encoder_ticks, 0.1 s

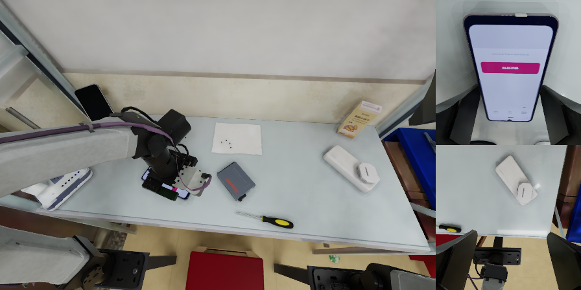R joints -11 85 110 -87 -4 -10, 272 -357 300, 46 -1 -89, 0 -100 1, 87. L joints -30 94 57 -52 8 80, 238 186 26, -6 -12 -99, -94 34 1, 75. Camera 50 6 541, 52 6 -85, 7 -100 -3
1924,3019,3298,1054,1999,1930,87,1705,3123,2693,1462,2135,2957,75

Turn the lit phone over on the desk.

1924,3019,3298,1054,1999,1930,87,1701,3153,2712,1460,2139,2961,34
